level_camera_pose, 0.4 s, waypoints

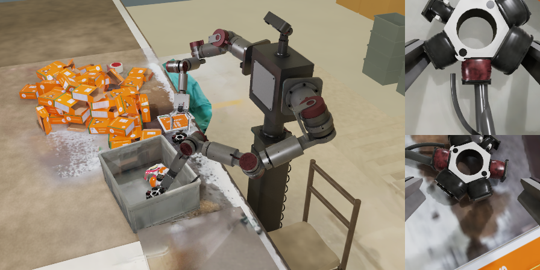R -122 1231 1842, -6 85 -52, -100 -1 10, 81. L -200 1267 1352, -40 90 15, 35 0 93, 80. Camera 1275, 0 56 83, 100 0 0
R469808711494585448400499510081 L450817588460590515535500593080

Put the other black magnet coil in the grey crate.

R470816705494585448401499510082 L450817588460590515536500593062
